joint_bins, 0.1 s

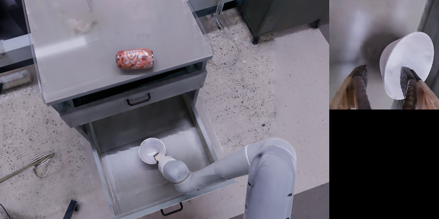R joints -24 55 62 119 -109 43 1, 472 -64 -431, 50 17 -85, 81 24 53, 48. Camera 244 3 829, 34 -14 -93, -38 -93 0

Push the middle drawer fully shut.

125 119 133 134 135 128 128 46
